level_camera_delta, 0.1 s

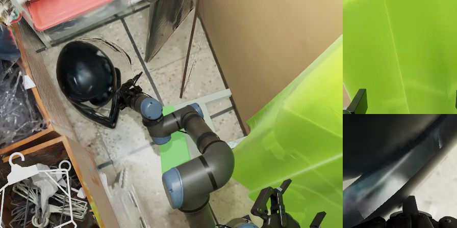R -205 1775 486, -45 80 40, 69 2 73, 0. L 268 866 27, 61 33 72, 72 15 -67, 88. Camera 1808, 0 98 22, 100 0 0

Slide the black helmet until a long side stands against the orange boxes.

R497500499502497500499 L500500500
